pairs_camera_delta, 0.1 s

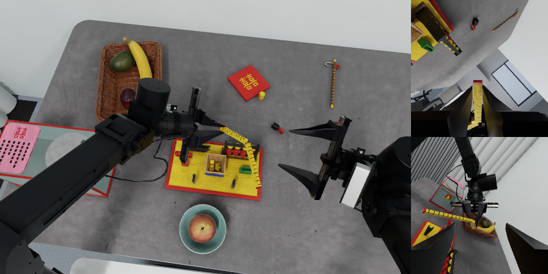R 165 25 515, -96 -25 12, 20 -93 -31, 69. L 34 -19 619, 90 5 44, 20 -93 -30, 11. Camera 765, 0 -38 -92

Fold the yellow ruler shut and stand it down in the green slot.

R: position x=-10 y=-3 z=+2 grip=+1 | L: position x=+0 y=+0 z=+1 rotation rx=+0.0 ry=-0.1 rz=+0.0 grip=-11
